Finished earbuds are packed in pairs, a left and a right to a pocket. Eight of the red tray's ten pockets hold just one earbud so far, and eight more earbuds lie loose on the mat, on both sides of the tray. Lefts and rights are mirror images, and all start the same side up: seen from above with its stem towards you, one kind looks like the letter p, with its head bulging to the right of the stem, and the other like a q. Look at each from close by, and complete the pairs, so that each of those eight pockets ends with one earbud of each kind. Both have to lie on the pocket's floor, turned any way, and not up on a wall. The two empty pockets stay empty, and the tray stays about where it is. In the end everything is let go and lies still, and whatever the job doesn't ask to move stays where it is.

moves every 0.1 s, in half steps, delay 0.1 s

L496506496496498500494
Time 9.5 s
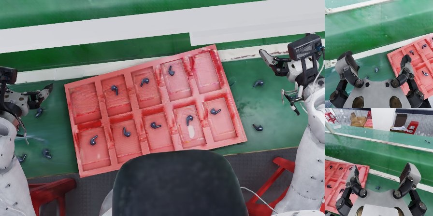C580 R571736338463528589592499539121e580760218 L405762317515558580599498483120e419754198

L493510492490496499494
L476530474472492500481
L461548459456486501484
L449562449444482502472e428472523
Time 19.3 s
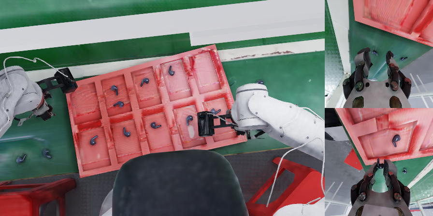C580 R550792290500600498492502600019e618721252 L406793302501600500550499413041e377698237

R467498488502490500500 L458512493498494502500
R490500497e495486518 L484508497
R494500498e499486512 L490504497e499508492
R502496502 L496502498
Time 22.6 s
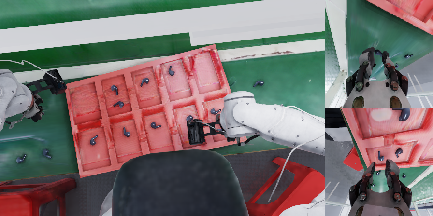C580 R547793287500600499490501600029e617712258 L402794300500600500553500415016e376699235

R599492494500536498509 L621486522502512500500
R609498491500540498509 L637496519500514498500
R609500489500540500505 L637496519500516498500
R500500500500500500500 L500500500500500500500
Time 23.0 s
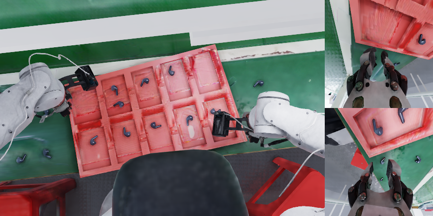C580 R566792286500600499515501599040e626704247 L426791304500600500546500411013e382701244

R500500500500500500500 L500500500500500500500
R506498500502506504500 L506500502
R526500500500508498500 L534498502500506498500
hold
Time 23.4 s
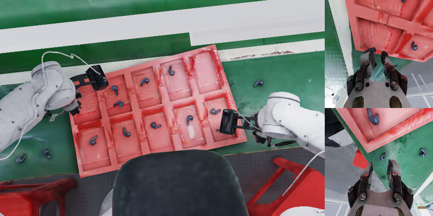C580 R569792286500600499519501598041e628702243 L430792305500600500545500411013e384702247

hold
L488498499500498500514
L478500497
L441504488500498500510
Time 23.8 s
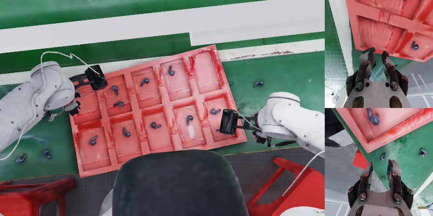C580 R569792286500600499519501598041e628702243 L428791305500600500545500411021e383702246

L409510482500496500500
L391514477500492500512
L393516477498494500511
L425514483498496502510
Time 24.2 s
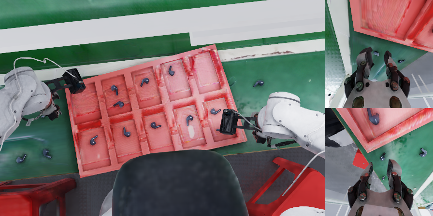C580 R569792286500600499519501598041e628702243 L414793302500600501547501412031e378700239

L459512489500496500505
L488506495
L492504495
hold
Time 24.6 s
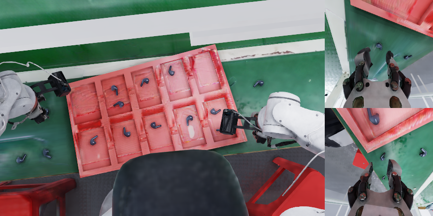C580 R569792286500600499519501598042e628702243 L403795300500600501549500413041e376699234

hold
L498514498
L500526498
L502536496
L504538496498500500500
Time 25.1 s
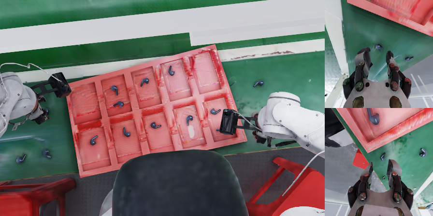C580 R569792286500600499519501598042e628702243 L403797300500600501549500413041e376700235

L502530496
L502520498
L500512500500500500471
L502506500500500500471
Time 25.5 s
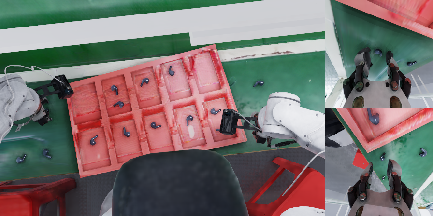C580 R569792286500600499519501598042e628702243 L403803300500600500549500413036e377702236

L502502500500500500482
L502502500500500500493
L502502500498500500493
L502502500498500500494
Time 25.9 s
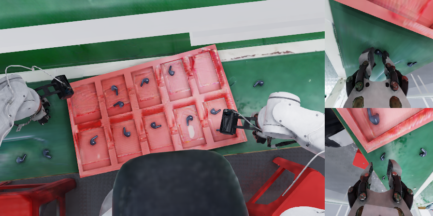C580 R569792286500600499519501598042e628702243 L403804300500600500549500413019e378702236

L500502500500500500504
L500500500500500500490
L502500500
R504500500 L502488500500500500504
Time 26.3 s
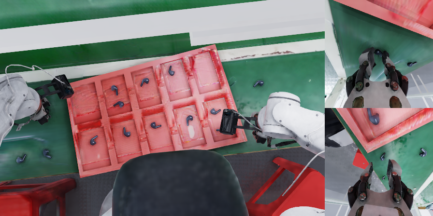C580 R569792286500600499519501598042e628702242 L403804300500600499549499413019e378702237

R508500499500502500500 L500476500
R522498497500510500500 L502458502
R536498496500514500500 L504444502
R550500497500518498500 L532444508502504500500
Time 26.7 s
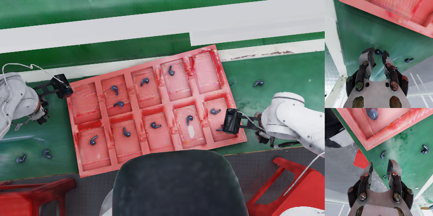C580 R572792285499600499523501597042e629700240 L403799299500600499549499413019e377701236

R556500496500520498500 L555452514502506500500
R558500496500522500500 L593470520502510498500
R558500496500524500500 L615486523502510498500
R561500494500522498500 L629494522500512498500
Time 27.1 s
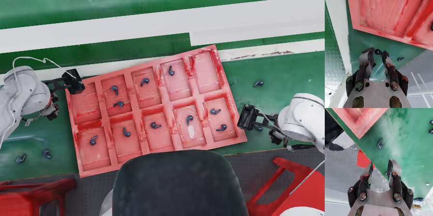C580 R582791284499600499537501593042e631696233 L416791302499600499546500411019e379700240

R561502494500522498500 L627496522500512500500
R559502494500522498500 L627496522502512500500
R561502494500522500500 L625496522502512498500
R561502492498522500500 L625498522500510498500
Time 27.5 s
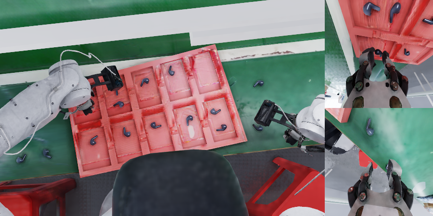C580 R593791284500600500549500587042e633693226 L439791305499600500540500408019e389703252

R561504492498522498500 L623498522500510500500
R559510494500522498500 L625498522500512500500
R559514492500522498500 L625498522500510500500
R553518491498520500500 L609498521500508500500
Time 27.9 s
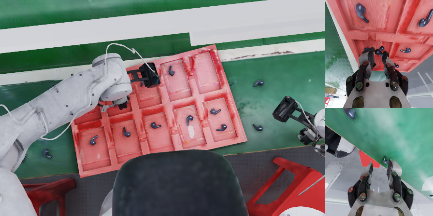C580 R605792283499600500563500577042e633690221 L468791310499600499531500405019e407707265

R547518493498518500500 L595498518502508498500e582486537
R530516494498512498500 L557498512e552476525
R516512495 L525498510
R504508498 L506500506
